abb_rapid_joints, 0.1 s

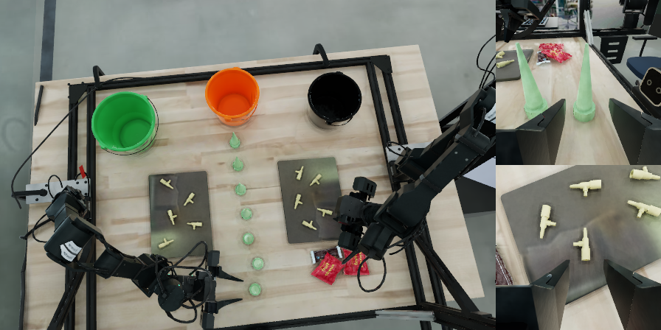R joints 47 75 32 -36 27 68, -98 -254 52, 21 45 -87, 91 -42 0, 31. L joints -42 126 47 61 -31 -10, -263 38 55, -17 -95 -26, -98 18 1, 40. Camera -194 -6 1035, 25 -2 -97, -11 -99 -1
T_ROB_R: MoveAbsJ [46.8,75.3,31.9,-36.1,27.3,68.3], vmax, fine, tool0;
T_ROB_R: g_MoveTo 31.0;
T_ROB_L: MoveAbsJ [-41.8,126.1,47.0,61.5,-30.9,-9.6], vmax, fine, tool0;
T_ROB_L: g_MoveTo 40.0;

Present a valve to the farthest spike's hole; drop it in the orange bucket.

T_ROB_R: MoveAbsJ [46.3,75.6,31.3,-35.0,27.3,67.8], vmax, fine, tool0;
T_ROB_R: g_MoveTo 29.7;
T_ROB_L: MoveAbsJ [-41.5,126.7,47.9,61.4,-30.7,-9.5], vmax, fine, tool0;
T_ROB_L: g_MoveTo 39.6;
